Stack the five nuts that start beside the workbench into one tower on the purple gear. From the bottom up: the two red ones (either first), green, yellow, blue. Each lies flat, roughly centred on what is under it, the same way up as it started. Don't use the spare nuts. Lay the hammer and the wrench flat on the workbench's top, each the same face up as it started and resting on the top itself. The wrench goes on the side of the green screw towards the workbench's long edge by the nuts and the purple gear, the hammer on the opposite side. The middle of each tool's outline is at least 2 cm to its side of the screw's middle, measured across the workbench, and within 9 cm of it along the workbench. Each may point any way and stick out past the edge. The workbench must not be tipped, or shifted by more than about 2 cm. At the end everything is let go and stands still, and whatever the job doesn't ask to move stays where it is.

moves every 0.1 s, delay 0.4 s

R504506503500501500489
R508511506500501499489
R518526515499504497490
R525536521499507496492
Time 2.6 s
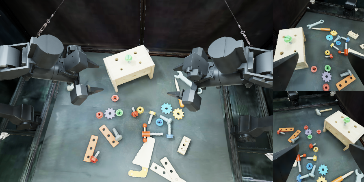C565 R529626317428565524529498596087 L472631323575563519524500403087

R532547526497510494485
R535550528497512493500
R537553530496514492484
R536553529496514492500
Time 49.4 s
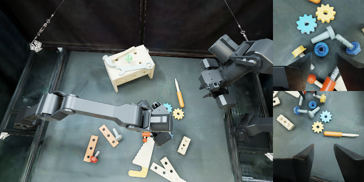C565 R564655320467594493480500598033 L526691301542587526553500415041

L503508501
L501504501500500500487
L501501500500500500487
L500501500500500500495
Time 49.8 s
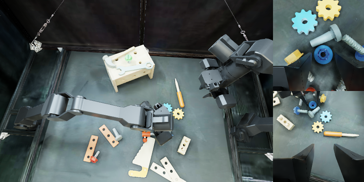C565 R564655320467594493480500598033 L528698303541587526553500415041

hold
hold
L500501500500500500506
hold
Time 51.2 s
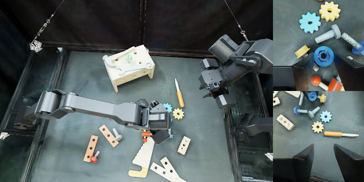C565 R564655320467594493480500598033 L519688303541587526552500415032

L435488505
L437488504500501500500
L438488504
L448490504
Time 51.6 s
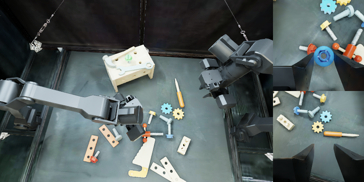C565 R564655320467594493480500598033 L494681306541588525551501414032

L457492504
L472495502
L482496501
L493497500
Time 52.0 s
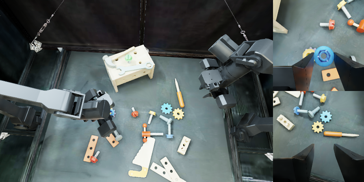C565 R564655320467594493480500598033 L469676308542588525550500414032

L499498500
hold
hold
hold
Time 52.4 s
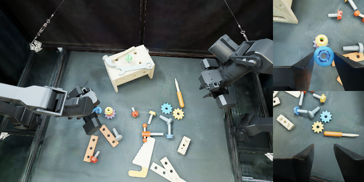C565 R564655320467594493480500598033 L461675309542587525550500414032

hold
L505501503
L510503505
L516507509500501500500
L521509512
L519512511
L515513508
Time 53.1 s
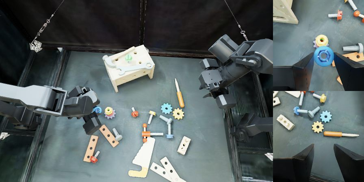C565 R564655320467594493480500598033 L463675310542587524550500414032

L508514504
L504514502
L501510500
L500505500
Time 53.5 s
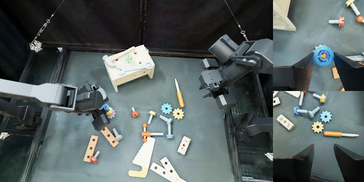C565 R564655320467594493480500598033 L470680313542587524549500413032

L499503500
hold
hold
hold
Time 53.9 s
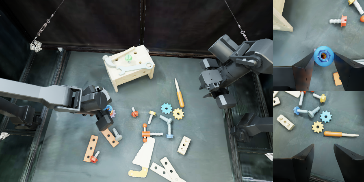C565 R564655320467594493480500598033 L471683314542587524549500413032

L500501500501500500516
L500500500501500500516
L500500500500500500510
hold
hold
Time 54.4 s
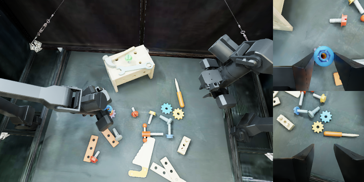C565 R564655320467594493480500598033 L471684314542587524549500413037

hold
hold
hold
L497491498
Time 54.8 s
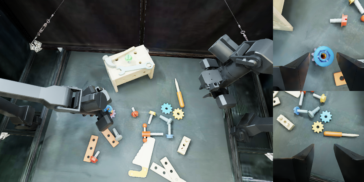C565 R564655320467594493480500598033 L471684314542587524549500413046

L494483496
L488466492
L483454490
L485460492
L490473495
L495488498
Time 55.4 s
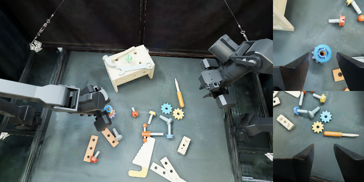C565 R564655320467594493480500598033 L469677312542587524549500413046

L498496499
hold
hold
hold
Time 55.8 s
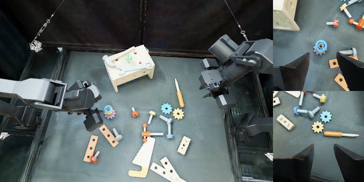C565 R564655320467594493480500598033 L464665310543587524549500413046

hold
hold
hold
hold
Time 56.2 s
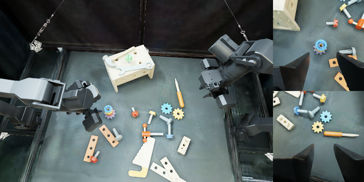C565 R564655320467594493480500598033 L464665310542587524549500413046

hold
hold
hold
hold
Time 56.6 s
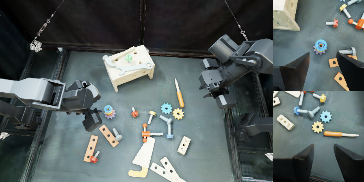C565 R564655320467594493480500598033 L464665310542587524549500413046

hold
hold
hold
hold
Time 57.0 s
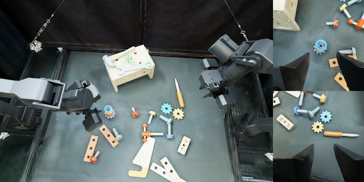C565 R564655320467594493480500598033 L464665310542587524549500413046

done
